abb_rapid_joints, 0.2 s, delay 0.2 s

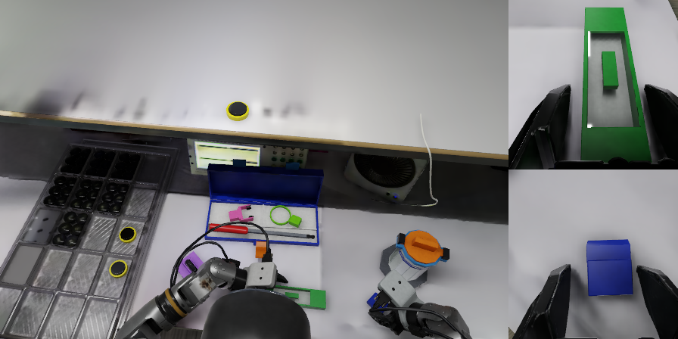R joints 20 -74 -9 -19 38 34 44, 208 -253 17, 35 36 -87, 71 -71 -1, 49. L joints -27 36 -37 -18 -16 33 -53, 212 -38 16, -2 -87 -50, -100 1 2, 54. Camera -23 10 820, 57 5 -82, 10 -99 1
T_ROB_R: MoveAbsJ [19.7,-74.5,-8.6,-19.2,38.4,33.7,43.5], vmax, fine, tool0;
T_ROB_R: g_MoveTo 49.1;
T_ROB_L: MoveAbsJ [-27.2,35.8,-36.6,-17.8,-16.2,32.8,-53.1], vmax, fine, tool0;
T_ROB_L: g_MoveTo 53.9;

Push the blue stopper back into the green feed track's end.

T_ROB_R: MoveAbsJ [19.6,-74.4,-8.4,-19.1,38.2,33.4,43.5], vmax, fine, tool0;
T_ROB_R: g_MoveTo 6.1;
T_ROB_L: MoveAbsJ [-27.0,35.7,-36.8,-17.6,-16.0,32.5,-52.9], vmax, fine, tool0;
T_ROB_L: g_MoveTo 11.6;
